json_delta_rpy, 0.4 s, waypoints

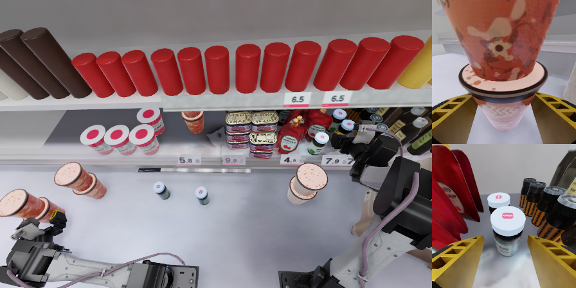R 501 -430 69, 96 -2 -28, -3 -100 -1, 66. L 182 796 -60, 86 51 -5, 51 -86 1, 77. Camera 26 9 700, 56 10 -82, 5 -100 -8

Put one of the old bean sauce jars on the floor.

{"right": {"position": {"x": 28.7, "y": -2.8, "z": -8.1}, "rotation": {"roll": -0.2, "pitch": -0.5, "yaw": -0.9}, "grip": 0.69}, "left": {"position": {"x": -1.0, "y": -0.2, "z": -4.0}, "rotation": {"roll": -0.3, "pitch": 0.0, "yaw": 0.5}, "grip": 1.00}}
